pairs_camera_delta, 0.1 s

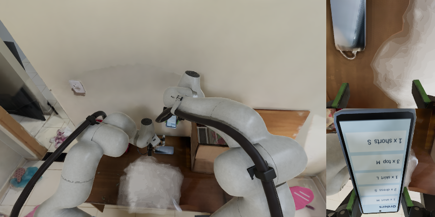R 48 75 999, -24 68 70, 97 17 18, 63. L -95 314 1295, 2 69 73, 2 73 -69, 90. Camera 1273, -3 -68 -73

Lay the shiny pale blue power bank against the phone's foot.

R: position x=-11 y=+24 z=+43 rotation rx=+1.2 ry=+4.8 rz=-2.4 grip=-39 | L: position x=-41 y=+7 z=-36 rotation rx=+0.4 ry=-1.0 rz=-1.8 grip=+1
